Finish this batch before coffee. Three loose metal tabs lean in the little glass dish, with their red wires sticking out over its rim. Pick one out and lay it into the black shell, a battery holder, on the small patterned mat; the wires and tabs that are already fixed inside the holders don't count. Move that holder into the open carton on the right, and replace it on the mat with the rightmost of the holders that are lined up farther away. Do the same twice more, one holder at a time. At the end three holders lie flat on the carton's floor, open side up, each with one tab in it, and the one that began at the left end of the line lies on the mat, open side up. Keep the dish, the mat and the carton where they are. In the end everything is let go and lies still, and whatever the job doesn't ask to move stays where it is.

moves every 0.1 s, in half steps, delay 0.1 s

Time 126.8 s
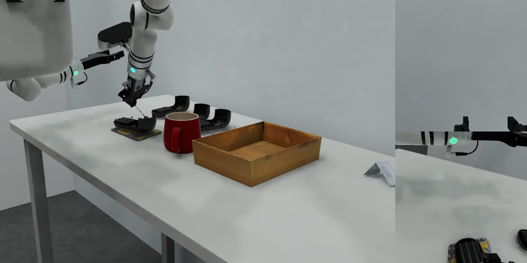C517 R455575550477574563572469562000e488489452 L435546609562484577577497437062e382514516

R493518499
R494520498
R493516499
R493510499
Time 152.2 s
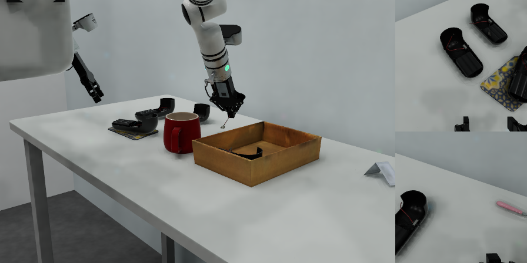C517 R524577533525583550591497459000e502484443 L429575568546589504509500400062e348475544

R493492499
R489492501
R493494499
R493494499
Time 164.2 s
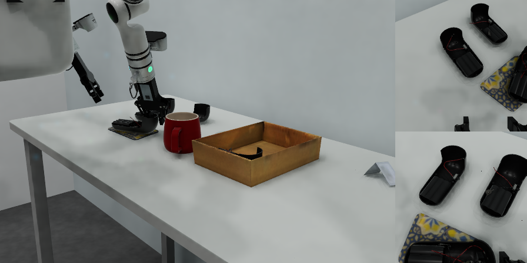C517 R473584539514590541594500467026e478484460 L429575568546589504509500400062e348475544

hold
R500500500500498500474
R500500500500498500474
R502500501500500500486
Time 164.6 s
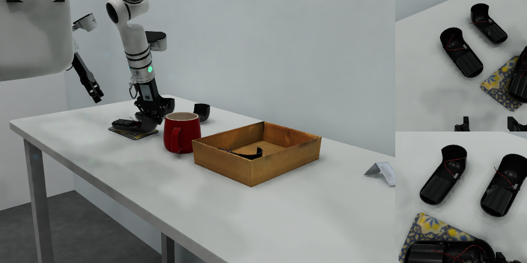C517 R473584539514590541595500468006e478484460 L429575568546589504509500400062e348475544

hold
hold
hold
R497484500
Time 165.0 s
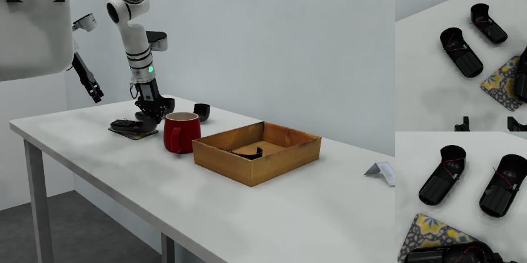C517 R474584539514590541594500467006e479483460 L429575568546589504509500400062e348475544

R500468500
R506444502
R510428503
R509412505
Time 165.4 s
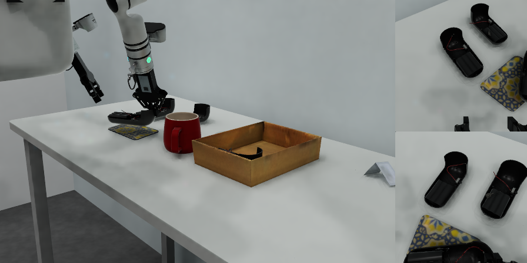C517 R472574539513590541595501468006e483478460 L429575568546589504509500400062e348475544

R512406501
R512440501
R509478502e505476504
R504500498e499488504
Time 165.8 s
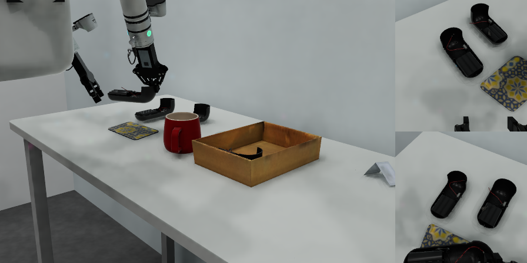C517 R473563538514590541594500467006e488471461 L429575568546589504509500400062e348475544

hold
R504498501
R504498501
hold
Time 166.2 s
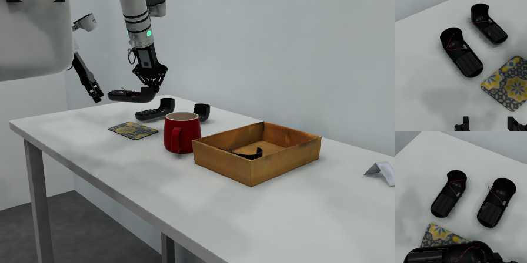C517 R473563539514590541595500468006e488469461 L429575568546589504509500400062e348475544

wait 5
R517490485500504500496
R535480469500508500496
R555478459500512497496
R560482455501512498496
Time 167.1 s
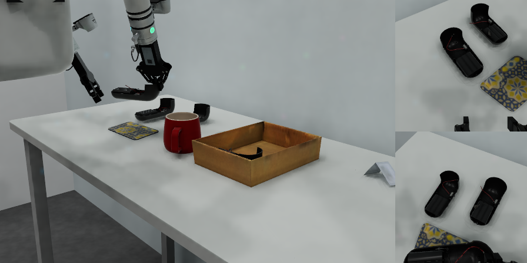C517 R479560534516590540593500462006e493467458 L429575568546589504509500400062e348475544

R558484454500512500496
R540490471500508500496
R539494472500508500496
R545498459500510500496
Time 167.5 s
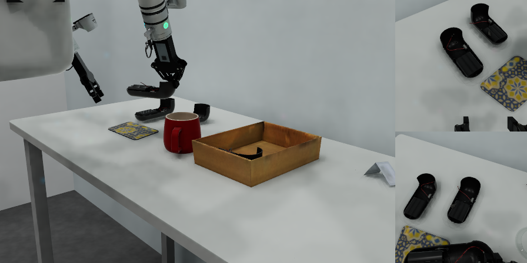C517 R487557527518590539590501456006e502465452 L429575568546589504509500400062e348475544

R562498449498512499496
R544498466498508499496
R543498467500510500496
R546500460502510501496
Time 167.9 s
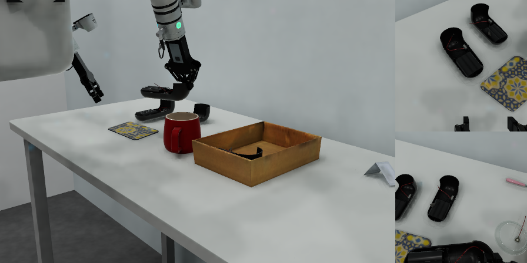C517 R497557519521590537587500450006e508463446 L429575568546589504509500400062e348475544

R559500450500512500496
R541500466500510500496
R541500466500510500496 L515502497500494500500
R547500458500510500496 L529502492500490500500
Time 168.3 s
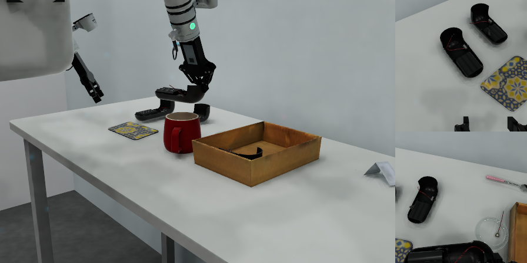C517 R506557511524590536583501444006e513462439 L429575569546589505512499401062e348475545

R559500450500512500496 L544500486501494498500
R541500466500508500496 L533500490
R541500466499508502496 L533502487501496498500
R543500460499510502496 L537504485500490500500
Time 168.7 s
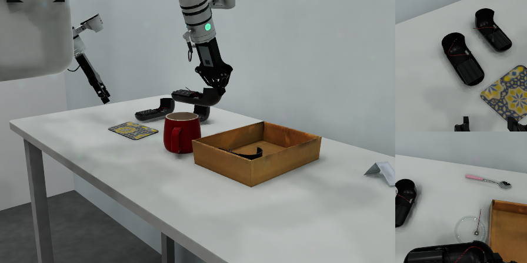C517 R516557503526591534579500438006e517461431 L435575567546589508518500402062e352477546

R556500450500514500496 L545502482501492498500
R537500465500510500496 L534500486501494498500
R540500465500510500496 L534502489500494500500
R546500460502510501496 L540502488500492500500
